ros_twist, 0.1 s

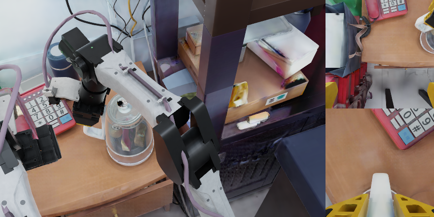R 429 64 150, 13 30 -95, 92 -39 0, 25. L 273 196 315, 46 1 -89, 1 -100 0, 94. Camera -98 55 916, 52 -19 -83, -34 -94 0

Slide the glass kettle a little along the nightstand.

right_twist: {linear: {x: -0.075, y: 0.004, z: 0.001}, angular: {x: 0.05, y: 0.01, z: 0.66}}
right_gripper: {position: 0.000}
left_twist: {linear: {x: 0.000, y: 0.000, z: 0.000}, angular: {x: 0.00, y: 0.00, z: 0.00}}
left_gripper: {position: 0.094}
